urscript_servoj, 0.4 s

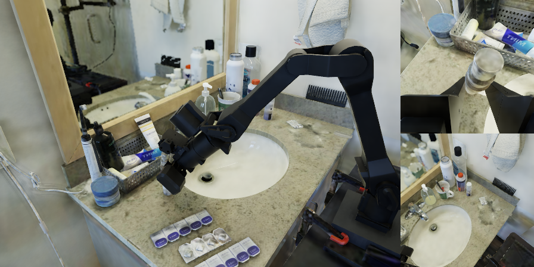R joints 24 116 65 5 3 2, 462 193 67, 64 23 -73, 34 -94 1, 23. Camera 37 577 524, 54 -67 -51, -78 -62 -1
servoj([0.4126, 2.0314, 1.1336, 0.0814, 0.0479, 0.0428])
rq_move(187)

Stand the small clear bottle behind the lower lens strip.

servoj([0.4134, 2.0324, 1.1351, 0.0837, 0.0483, 0.0429])
rq_move(150)
